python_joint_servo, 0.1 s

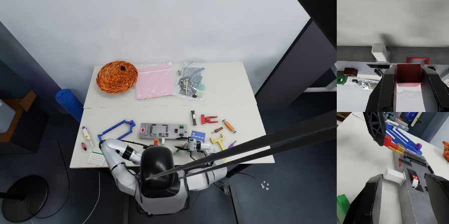R joints -27 -46 45 36 43 -65 63, 236 -84 74, 17 98 -3, 87 -14 47, 40. L joints -87 48 -109 -48 68 26 -72, 226 41 61, 60 -15 -79, 15 99 -8, 19. Camera -104 -33 1046, 49 -1 -87, -5 -100 -2
right.servo_j([-0.469, -0.807, 0.780, 0.621, 0.750, -1.129, 1.107])
right.gripper.move(0.040)
left.servo_j([-1.520, 0.836, -1.905, -0.843, 1.183, 0.446, -1.264])
left.gripper.move(0.019)

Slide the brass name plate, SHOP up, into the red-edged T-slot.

left.servo_j([-1.442, 0.780, -1.969, -0.784, 1.373, 0.494, -1.370])
left.gripper.move(0.006)
